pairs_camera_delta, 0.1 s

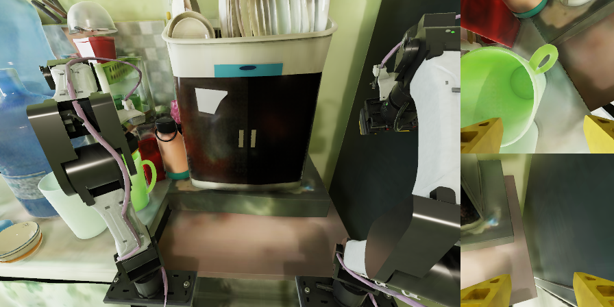R 350 -59 475, 34 27 90, 94 -6 -34, 47. L -311 -17 615, 12 58 80, 83 39 -41, 60. Camera 559, -3 -86 -52

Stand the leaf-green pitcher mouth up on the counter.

done
